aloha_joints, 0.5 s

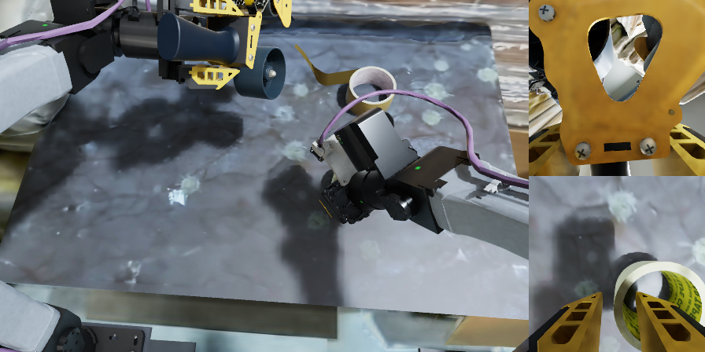R joints 38 93 49 -22 -2 -3, 270 -87 46, 30 28 -91, 67 -74 -1, 33. L joints -10 100 73 -3 76 -108, 375 79 277, 3 -99 -12, 74 -6 67, 60. Camera 27 -7 663, 40 8 -92, 7 -100 -5
[-0.182, 1.741, 1.278, -0.054, 1.329, -1.890, 0.65, 0.671, 1.630, 0.860, -0.383, -0.036, -0.051, 0.36]

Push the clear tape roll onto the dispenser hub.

[-0.182, 1.741, 1.278, -0.054, 1.329, -1.890, 0.23, 0.676, 1.632, 0.863, -0.390, -0.029, -0.050, 0.00]
